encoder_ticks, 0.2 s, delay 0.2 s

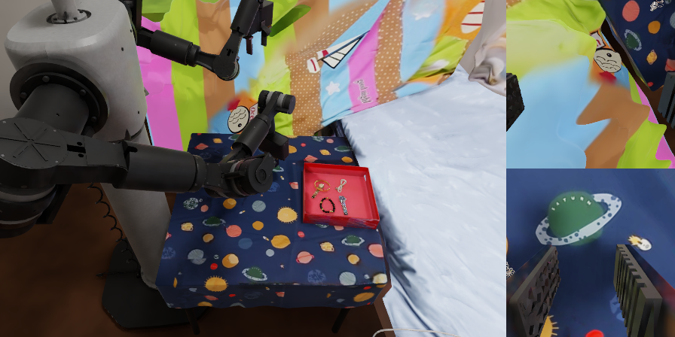R joints -37 110 30 -51 32 88 17, 484 86 58, 14 7 -99, 65 -76 4, 31. L joints 16 108 63 85 -121 142 87, 457 395 359, 0 2 -100, -69 -72 -2, 80. Camera 323 -766 866, 7 71 -70, 99 -10 0
1632,3295,2394,1473,2407,3044,2239,31,2226,3280,2761,3020,676,3659,3033,80

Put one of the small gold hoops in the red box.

1557,3349,2295,1419,2399,3058,2394,31,2226,3280,2761,3020,676,3659,3033,80
